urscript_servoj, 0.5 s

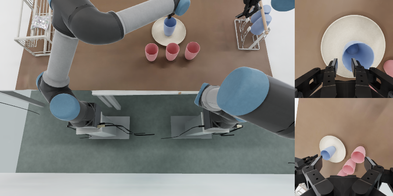R joints -205 -107 109 -96 -66 34, 447 -361 348, 22 34 -92, -81 -46 -37, 85. L joints -230 -49 65 -105 -92 11, 587 -86 145, -3 -1 -100, -87 -50 3, 29. Camera -156 25 973, 26 1 -97, 1 -100 0
servoj([-3.5840, -1.8598, 1.9111, -1.6840, -1.1605, 0.5868]) # right
rq_move(1) # right
servoj([-4.0077, -0.8485, 1.1270, -1.8412, -1.5994, 0.1833]) # left
rq_move(168) # left

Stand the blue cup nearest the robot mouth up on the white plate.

servoj([-4.0335, -1.1390, 1.4186, -1.8511, -1.5993, 0.1575]) # left
rq_move(167) # left
